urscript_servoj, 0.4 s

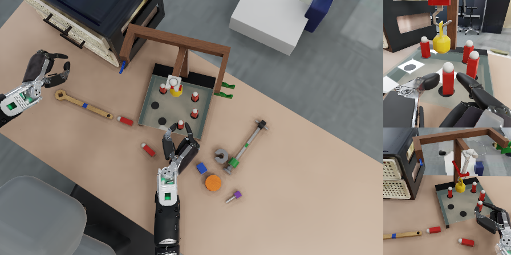R joints -24 -7 17 -95 -7 22 -38, 446 -116 61, 90 40 -17, 40 -92 0, 24, tips 23 26 159, 9 59 150, -2 34 79, -16 33 80, -26 24 71. L joints -37 48 -29 -88 8 34 26, 490 279 91, 78 -18 -60, 58 54 61, 9, tips -24 35 157, -10 52 146, 2 34 81, 17 32 80, 27 23 72. Camera 226 -231 1097, 21 8 -97, 39 -92 1
servoj([-0.4218, -0.1248, 0.2901, -1.6545, -0.1285, 0.3757, -0.6550]) # right
rq_move(196) # right
set_thumb([0.023, 0.026, 0.159]) # right
set_index([0.009, 0.059, 0.150]) # right
set_middle([-0.002, 0.034, 0.079]) # right
set_ring([-0.016, 0.033, 0.080]) # right
set_little([-0.026, 0.024, 0.071]) # right
servoj([-0.6393, 0.8393, -0.5058, -1.5387, 0.1398, 0.5930, 0.4592]) # left
rq_move(232) # left
set_thumb([-0.024, 0.035, 0.157]) # left
set_index([-0.010, 0.052, 0.146]) # left
set_middle([0.002, 0.034, 0.081]) # left
set_ring([0.017, 0.032, 0.080]) # left
set_little([0.027, 0.023, 0.072]) # left

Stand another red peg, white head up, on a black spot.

servoj([-0.2911, -0.1809, 0.2183, -1.8780, -0.1326, 0.4729, -0.5667]) # right
rq_move(178) # right
set_thumb([0.023, 0.027, 0.159]) # right
set_index([0.009, 0.058, 0.150]) # right
servoj([-0.7230, 0.8559, -0.6308, -1.6262, 0.1864, 0.6863, 0.2289]) # left
rq_move(176) # left
set_thumb([-0.023, 0.025, 0.160]) # left
set_index([-0.010, 0.059, 0.148]) # left
